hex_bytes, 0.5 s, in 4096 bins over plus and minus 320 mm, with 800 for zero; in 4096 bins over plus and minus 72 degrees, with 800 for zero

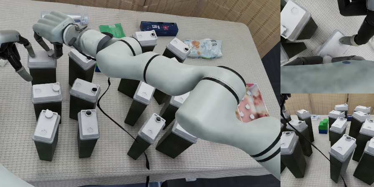R -96 638 483, -17 97 -19, -75 0 66, 16, tips -11 99 114, -29 113 142, -31 81 89, -41 86 70, -56 84 59. L -142 633 425, 68 72 -15, -14 33 93, 94, tips -11 71 140, -2 152 148, 13 80 96, 28 85 79, 41 88 63. Camera 853, 21 83 51, 97 -25 0

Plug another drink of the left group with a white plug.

7F27F383D800801800FFF800800800800800800800800800800800800800800800801802801800800800000800800800800800800800800800800800800800800800
